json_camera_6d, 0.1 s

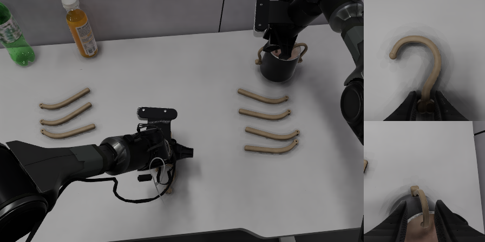R 212 -193 777, -25 23 94, 9 -96 25, 26. L -44 71 762, 5 10 99, 100 6 -6, 17. Camera 714, 0 -49 -87
{"right": {"position": [0.212, -0.193, 0.777], "rotation": [-0.965, -0.142, -0.218, 0.085, -0.964, 0.253], "gripper": 0.026}, "left": {"position": [-0.044, 0.071, 0.762], "rotation": [0.069, -0.993, 0.093, 0.996, 0.063, -0.058], "gripper": 0.017}}

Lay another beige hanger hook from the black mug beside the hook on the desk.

{"right": {"position": [0.212, -0.191, 0.779], "rotation": [-0.966, -0.141, -0.216, 0.083, -0.963, 0.257], "gripper": 0.026}, "left": {"position": [-0.046, 0.072, 0.762], "rotation": [0.075, -0.993, 0.097, 0.996, 0.070, -0.050], "gripper": 0.000}}
